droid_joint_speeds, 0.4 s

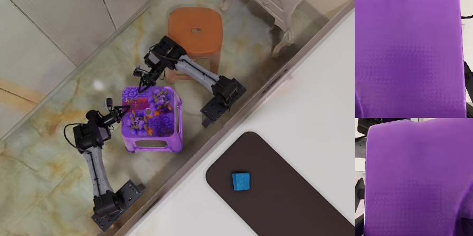R joints 6 195 124 -45 -83 -29, 353 -106 438, -15 98 -11, 7 -10 -99, 69. L joints -21 197 105 66 82 -63, 332 7 440, -23 -97 -6, -5 -5 100, 66. Camera -46 16 1747, 12 -12 -99, -70 -71 0

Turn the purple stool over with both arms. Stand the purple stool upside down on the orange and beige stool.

[0.00, -0.05, -0.01, -0.11, -0.01, -0.09, 0.70, -0.01, -0.05, -0.06, 0.09, 0.00, -0.07, 0.74]
